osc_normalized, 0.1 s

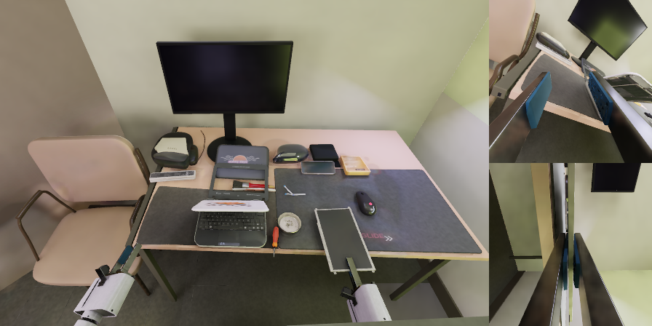R 380 -356 24, 100 -1 1, -1 0 100, 3. L 419 339 95, 97 -22 -6, -14 -80 58, 42. Base. Camera 59 -1 788, 73 -3 -68, -4 -100 0

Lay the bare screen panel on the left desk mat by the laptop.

[-0.034, 0.051, 0.067, 0.019, -0.006, 0.080, 1.00, -0.024, -0.053, 0.009, -0.047, 0.045, -0.073, 0.14, 0.000, 0.000, 0.000]
